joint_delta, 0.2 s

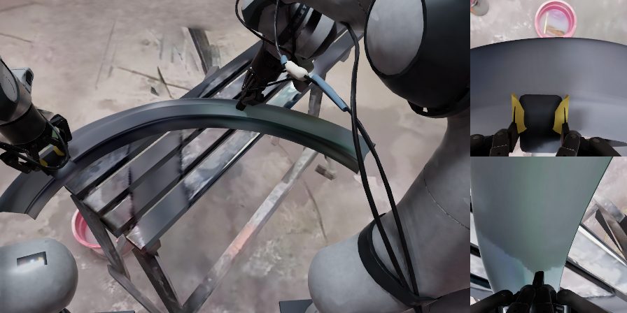R joints -1 6 9 -127 33 128 77, 518 -109 1005, -5 44 -90, -100 0 6, 0. L joints 21 -30 -12 -162 -17 134 -27, 348 322 999, 6 -9 -99, 74 -66 11, 52. Camera -132 -25 1602, 62 -7 -78, -7 -100 4

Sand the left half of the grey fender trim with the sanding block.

R499512499492489507486501 L517400543415484515527459
